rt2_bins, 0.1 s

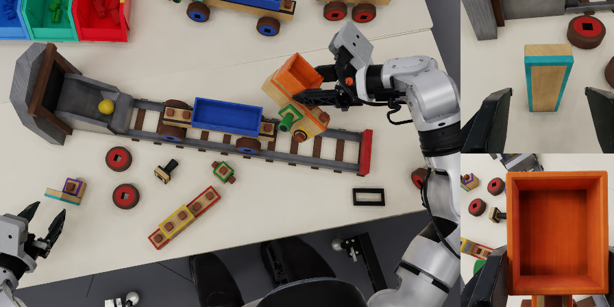R 369 -101 220, 30 78 -55, 73 -56 -40, 52. L 263 377 88, 78 -38 -49, -44 -90 1, 47. Camera 138 62 822, 23 -4 -97, -17 -98 0

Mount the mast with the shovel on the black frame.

0 128 128 128 128 128 128 221 130 127 127 128 128 128 106
